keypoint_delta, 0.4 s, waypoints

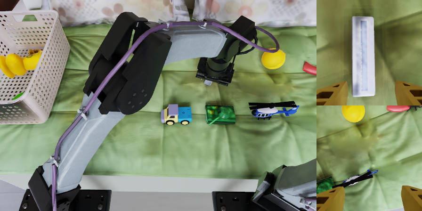R 398 306 352, 10 91 41, 94 5 -33, 54. L 171 521 459, 13 91 39, 94 2 -35, 44. Camera 547, -1 83 56, 100 1 0

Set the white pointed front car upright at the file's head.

R500500500496500502504500499 L497511506497499503507500499
